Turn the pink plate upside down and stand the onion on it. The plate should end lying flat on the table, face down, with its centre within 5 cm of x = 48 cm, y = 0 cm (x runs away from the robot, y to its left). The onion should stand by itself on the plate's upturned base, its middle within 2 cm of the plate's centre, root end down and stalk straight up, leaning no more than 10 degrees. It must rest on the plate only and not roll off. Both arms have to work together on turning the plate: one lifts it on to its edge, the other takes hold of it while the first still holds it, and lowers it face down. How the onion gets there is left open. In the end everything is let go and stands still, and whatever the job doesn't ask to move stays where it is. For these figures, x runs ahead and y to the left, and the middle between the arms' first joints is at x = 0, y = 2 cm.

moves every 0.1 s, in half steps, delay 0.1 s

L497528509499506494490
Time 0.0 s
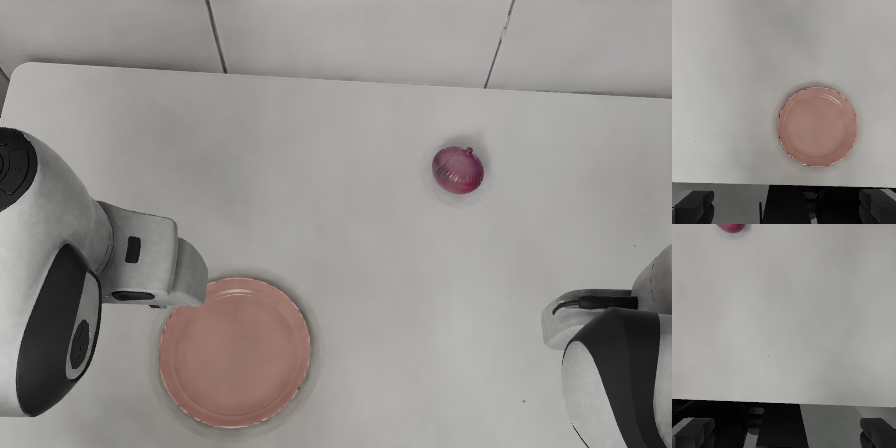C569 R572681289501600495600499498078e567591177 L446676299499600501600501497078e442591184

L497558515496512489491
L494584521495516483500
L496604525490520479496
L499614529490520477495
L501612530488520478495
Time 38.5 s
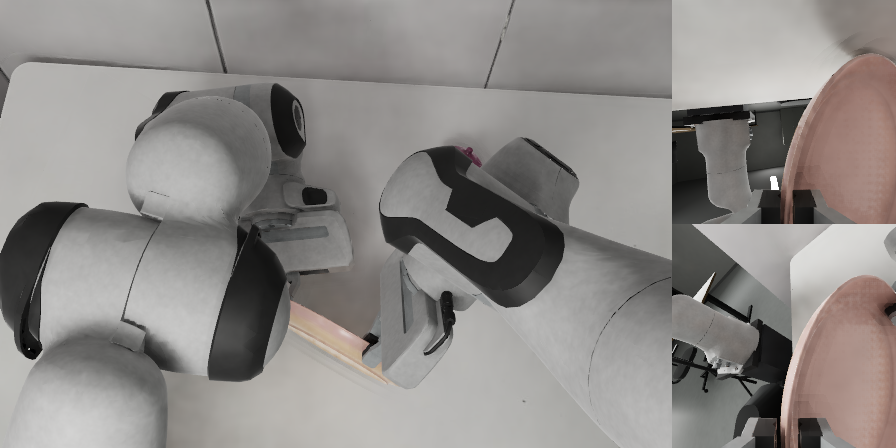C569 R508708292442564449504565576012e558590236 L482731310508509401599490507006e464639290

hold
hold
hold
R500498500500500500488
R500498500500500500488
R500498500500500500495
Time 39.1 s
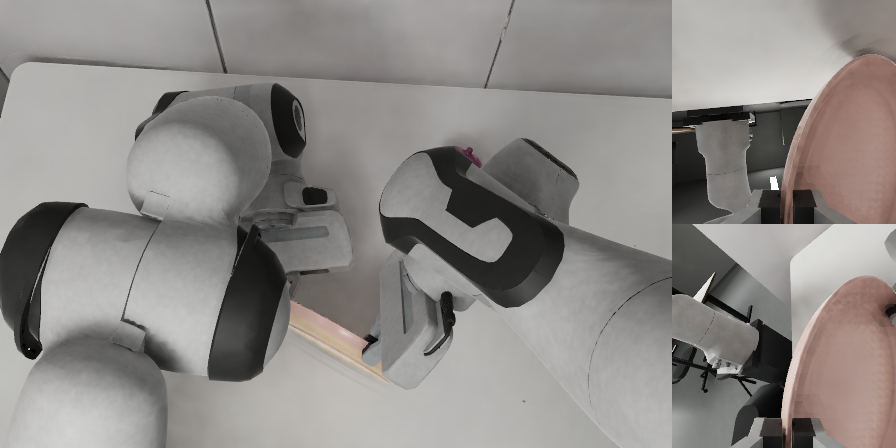C569 R508708292442564449504565576006e558590236 L482731310508509401599489507006e464639290

R502498500500500500495
R502498500500500500495
R502498500
R500498500
R500498500 L498502498500500500519
R500498500 L498502498500500500519
R500498500 L498502498500500500517
R500498500 L497494496
L498492498
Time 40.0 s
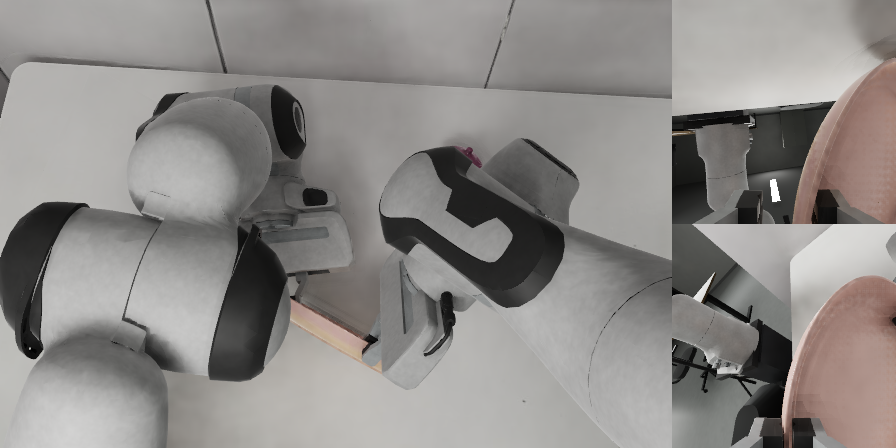C569 R508708292442564449504565576005e558590236 L482733310508510401599490507025e464639291

L498490498
L485486521500500500505
L472482546504498497505
R500490510490506502495 L450474562511496496506
R498482521482512503495 L431470569519494495500
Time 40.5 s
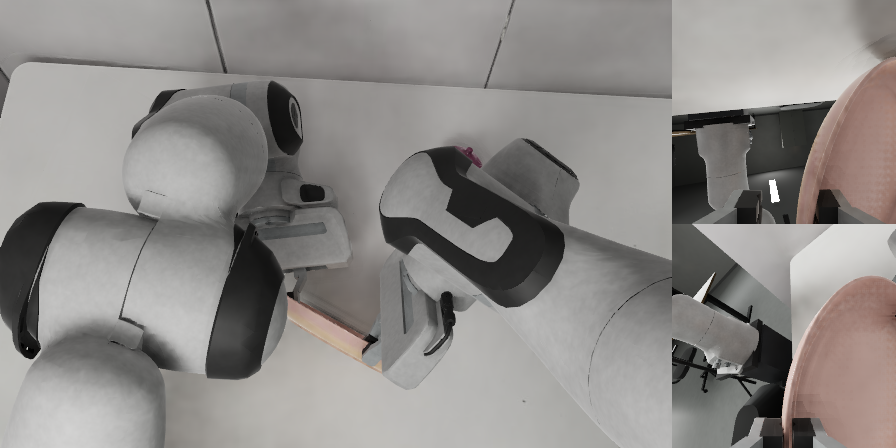C569 R508708292442563449504565576005e558590237 L481731314510512401599489508028e462639291

R499478527474516505495 L422472565521496494500
R499480539468520506495 L413466558529496491500
R497486551467522506495 L413460550535496490500
R495498554468518504495 L426456540535496492500
R493506564464520504495 L435448524541496491500
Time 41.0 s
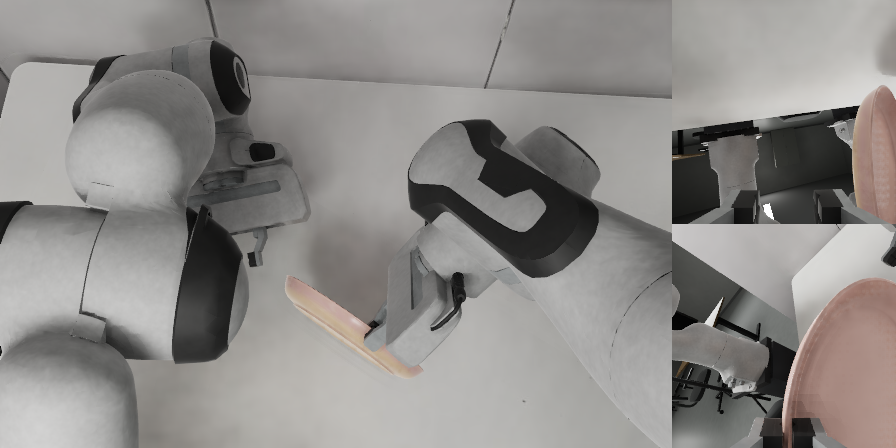C569 R509702297433553448509575565005e559592240 L467727326519526405597481514029e455635290

R492510570458522505495 L445444508545494488500
R494512580454524506495 L452440490550492487500
R497514586452526506495 L458436479552490487500
R499516587452526506495 L462432470552488485500
R499516587452524506495 L468432467552486483500
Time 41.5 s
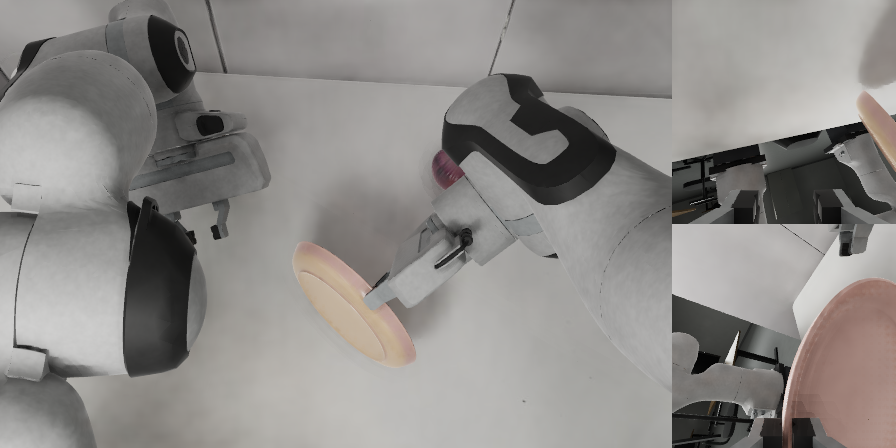C569 R509701308421537450514589544005e558597250 L458720330527551418595470513029e450619282

R500520581452524506495 L474434466553484480500
R500526579452524506495 L476438466553484480500
R500532571453524508495 L476440468555484480500
R502536567453522508495 L476440468555482480500
R518542556457512520495 L478440469555482480500
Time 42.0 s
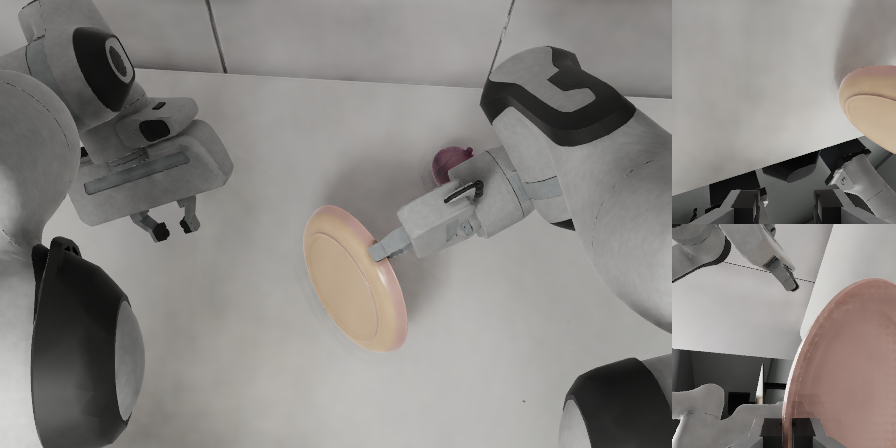C569 R510702321411520459514598516005e559606262 L452711329540571442590457510029e445602265

R533546547463504533495 L476438468553482480500
R542552543468498538495 L476438470553484480500
R546558541472498537495 L479442471554484482500
R530552533481496528495 L487456472540488487500
R523548528489494516495 L495470474527494491500
